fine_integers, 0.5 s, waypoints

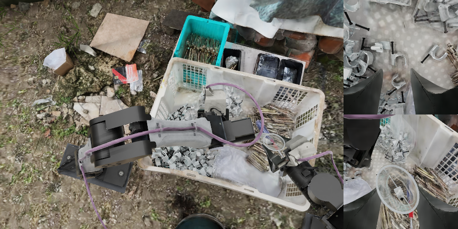R 196 -114 405, 65 71 -27, 74 -68 1, 46. L 203 51 285, 40 13 -91, 28 -96 -1, 40. Camera 58 16 1224, 17 18 -97, 27 -95 -13
19588,-11353,40478,-19916,-8785,-15209,4613,20327,5117,28482,-29696,-4156,-6532,3962

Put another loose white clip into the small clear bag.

19577,-11342,40452,-19919,-8791,-15220,4498,20554,5002,24835,-29568,-3938,-6537,3984
